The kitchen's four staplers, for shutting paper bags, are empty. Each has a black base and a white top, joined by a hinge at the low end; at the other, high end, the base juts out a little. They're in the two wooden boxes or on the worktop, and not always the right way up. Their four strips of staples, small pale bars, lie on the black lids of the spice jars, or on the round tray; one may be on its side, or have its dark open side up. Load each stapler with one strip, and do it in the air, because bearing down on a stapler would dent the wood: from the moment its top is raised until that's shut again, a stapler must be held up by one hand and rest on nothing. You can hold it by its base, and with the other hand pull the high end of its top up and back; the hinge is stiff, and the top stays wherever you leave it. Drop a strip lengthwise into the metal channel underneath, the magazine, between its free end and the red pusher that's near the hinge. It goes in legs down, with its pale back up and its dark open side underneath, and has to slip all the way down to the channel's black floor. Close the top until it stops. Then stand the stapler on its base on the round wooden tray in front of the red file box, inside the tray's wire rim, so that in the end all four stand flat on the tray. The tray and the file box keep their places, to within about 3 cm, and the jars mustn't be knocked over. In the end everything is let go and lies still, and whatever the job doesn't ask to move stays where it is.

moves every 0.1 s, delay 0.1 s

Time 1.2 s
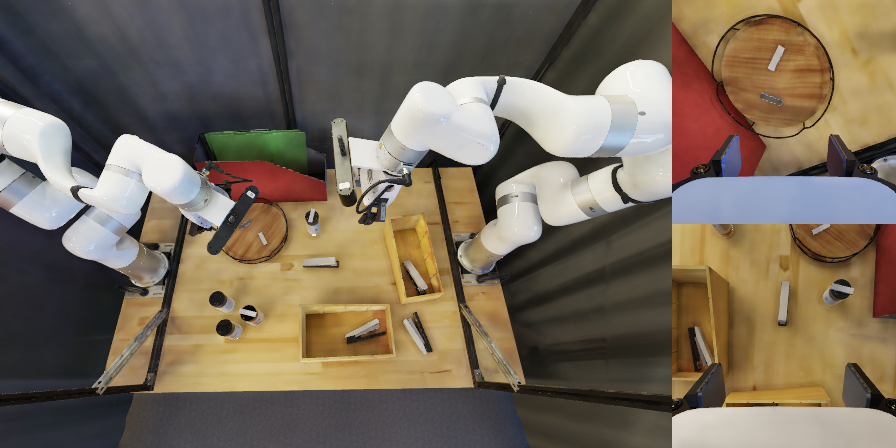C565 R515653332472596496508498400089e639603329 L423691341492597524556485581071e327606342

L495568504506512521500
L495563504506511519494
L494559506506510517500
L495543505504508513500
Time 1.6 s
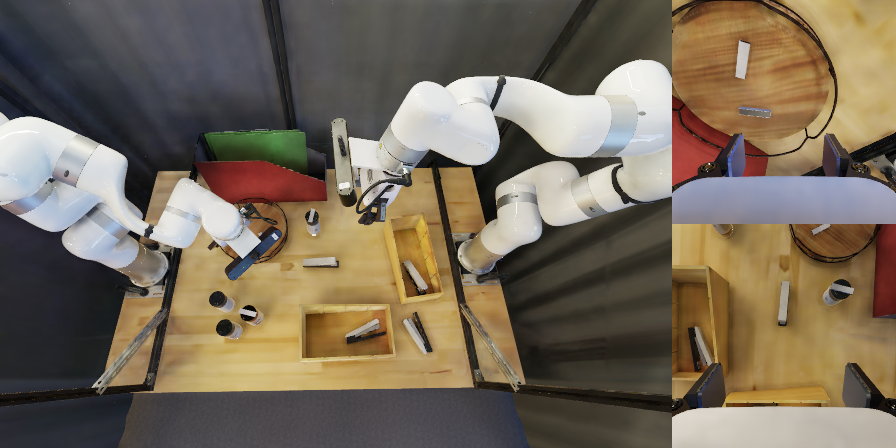C565 R515653332472596496508498400089e639603329 L423717342474590534573496568064e349600332

L495529504504504510500
L499514502502502505500
L499504502
hold
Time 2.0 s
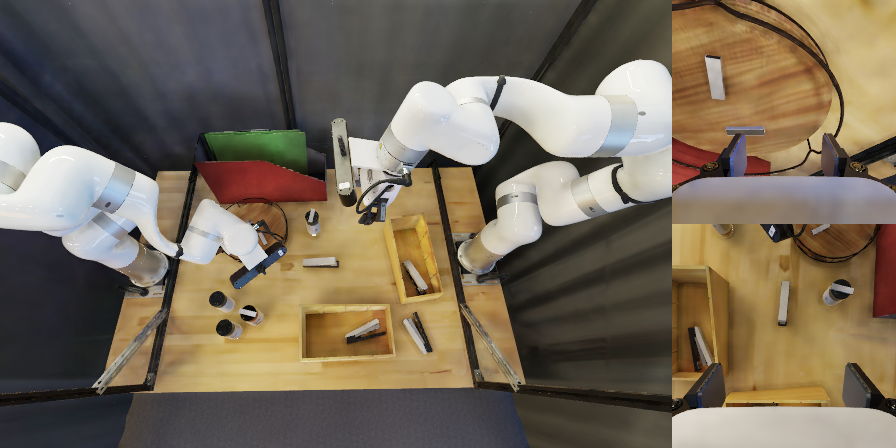C565 R515653332472596496508498400089e639603329 L421724343467586538576500565064e360600324

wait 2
L500501512
L499502524
L497504539
L496507548
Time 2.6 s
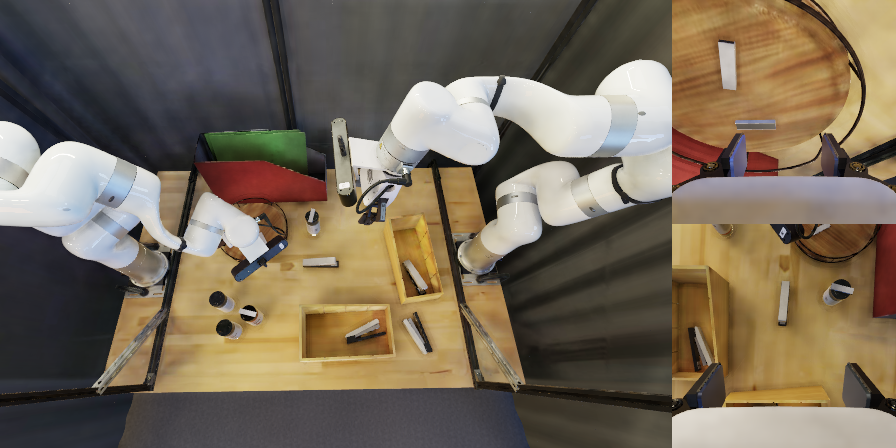C565 R515653332472596496508498400089e639603329 L422725353468587538577500564064e362600324

L495517536
L496526519
L495527508
L495524503
